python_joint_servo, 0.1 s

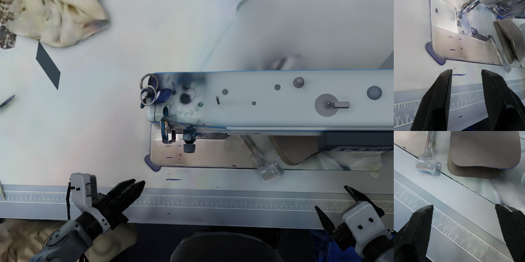R joints 38 -31 -14 -43 17 17 39, 150 -169 68, 65 49 -58, 60 -80 -1, 59. L joints 48 59 28 -28 -91 26 -25, 161 204 77, 67 -55 -50, -10 -73 67, 28. Camera 152 3 861, 15 11 -98, 5 -99 -10
right.servo_j([0.659, -0.548, -0.243, -0.754, 0.298, 0.305, 0.681])
right.gripper.move(0.059)
left.servo_j([0.840, 1.038, 0.482, -0.488, -1.584, 0.454, -0.429])
left.gripper.move(0.028)

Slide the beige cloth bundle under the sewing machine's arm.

finish()
